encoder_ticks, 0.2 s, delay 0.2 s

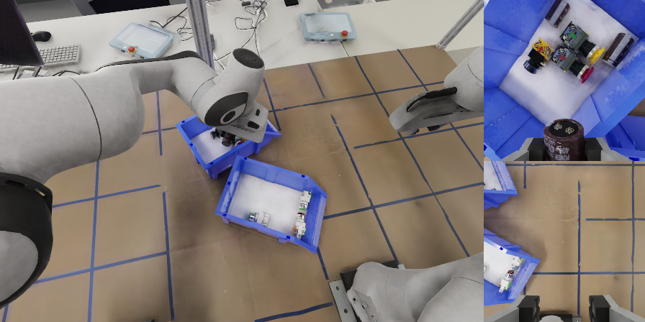R joints 21 -46 -26 -151 -20 107 54, 325 -423 396, 0 -1 -100, -1 -100 1, 37. L joints -10 42 -37 -93 34 113 15, 516 -31 188, -3 20 -98, -49 -86 -16, 28. Camera 152 9 799, 40 -9 -91, -21 -98 0
2291,1526,1754,328,1825,3266,2664,37,1938,2521,1628,994,2437,3337,2223,28

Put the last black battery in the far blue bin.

2291,1526,1754,328,1825,3266,2664,37,1935,2605,1662,1135,2385,3289,2210,0
